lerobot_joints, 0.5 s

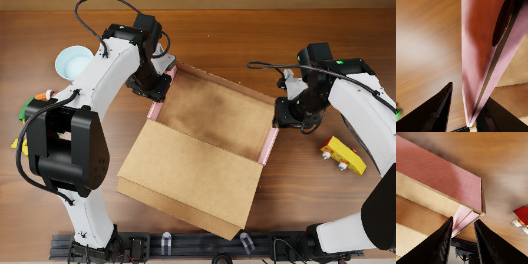R joints 5 99 72 -63 -10 2, 300 -190 115, -3 19 -98, 3 -98 -19, 36. L joints -12 120 96 -65 6 11, 390 139 97, -1 -11 -99, -42 -90 10, 34. Camera 65 30 788, 30 0 -95, -1 -100 0
{"right_j1.pos": 4.5, "right_j2.pos": 98.7, "right_j3.pos": 72.0, "right_j4.pos": -63.2, "right_j5.pos": -10.3, "right_j6.pos": 2.2, "right_grip.pos": 39, "left_j1.pos": -12.2, "left_j2.pos": 119.8, "left_j3.pos": 96.5, "left_j4.pos": -65.4, "left_j5.pos": 5.7, "left_j6.pos": 11.4, "left_grip.pos": 37}

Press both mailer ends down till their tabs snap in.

{"right_j1.pos": 4.7, "right_j2.pos": 100.4, "right_j3.pos": 70.5, "right_j4.pos": -60.7, "right_j5.pos": -8.6, "right_j6.pos": 0.6, "right_grip.pos": 37, "left_j1.pos": -11.5, "left_j2.pos": 118.1, "left_j3.pos": 89.6, "left_j4.pos": -59.9, "left_j5.pos": 6.1, "left_j6.pos": 9.9, "left_grip.pos": 35}
